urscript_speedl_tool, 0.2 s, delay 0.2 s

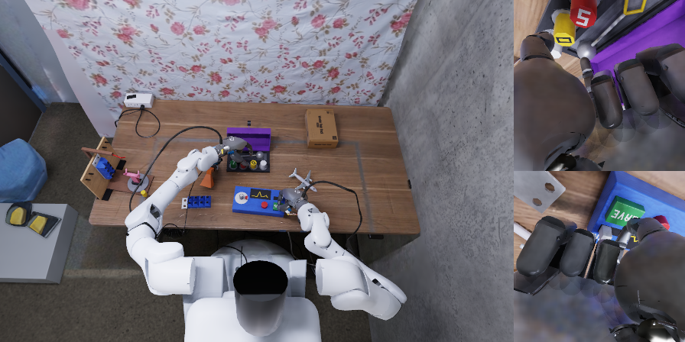R 118 1228 520, -30 95 -8, -27 -17 -95, 0, tips -48 -160 222, -50 -164 224, -21 -142 134, -1 -145 130, 17 -145 120. L -13 1229 750, 27 96 -6, 25 -1 97, 43, tips -79 141 216, -80 195 217, -35 150 115, -16 152 116, 7 158 113. Camera 1306, 2 87 49, 100 -2 0

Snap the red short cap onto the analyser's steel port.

speedl(in_tool([0.000, 0.000, 0.000, 0.00, 0.00, 0.00]), a=5) # right
rq_move(255) # right
set_thumb([0.000, 0.000, 0.000]) # right
set_index([0.000, 0.000, 0.000]) # right
set_middle([0.000, 0.000, 0.000]) # right
set_ring([0.000, 0.000, 0.000]) # right
set_little([0.000, 0.000, 0.000]) # right
speedl(in_tool([0.030, -0.007, -0.014, 0.02, 0.02, 0.04]), a=5) # left
rq_move(133) # left
set_thumb([0.000, 0.000, 0.000]) # left
set_index([0.000, 0.000, 0.000]) # left
set_middle([0.000, 0.000, 0.000]) # left
set_ring([0.000, 0.000, 0.000]) # left
set_little([0.000, 0.000, 0.000]) # left
